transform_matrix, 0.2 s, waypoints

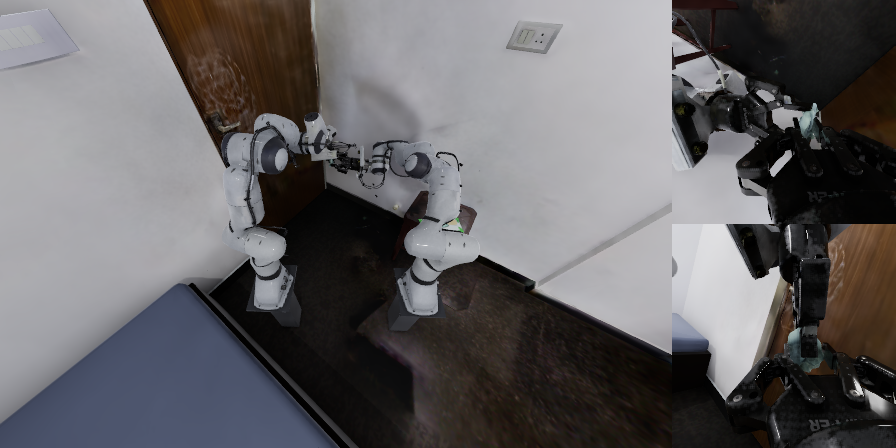R 645 90 236, -9 97 22, 94 1 34, 52. L 644 91 240, 33 -21 -92, 6 98 -20, 25. Camera -458 3 1034, 62 4 -79, 4 -100 -2
right matrix: -0.326 0.941 -0.091 0.645 -0.238 0.011 0.971 0.090 0.915 0.338 0.220 0.236; gripper: 0.052
left matrix: -0.942 0.057 0.329 0.644 -0.014 0.978 -0.210 0.091 -0.334 -0.203 -0.920 0.240; gripper: 0.025

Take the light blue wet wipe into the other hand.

right matrix: -0.325 0.941 -0.092 0.644 -0.239 0.013 0.971 0.091 0.915 0.338 0.220 0.236; gripper: 0.075
left matrix: -0.940 0.059 0.335 0.641 -0.012 0.978 -0.208 0.096 -0.340 -0.199 -0.919 0.250; gripper: 0.000
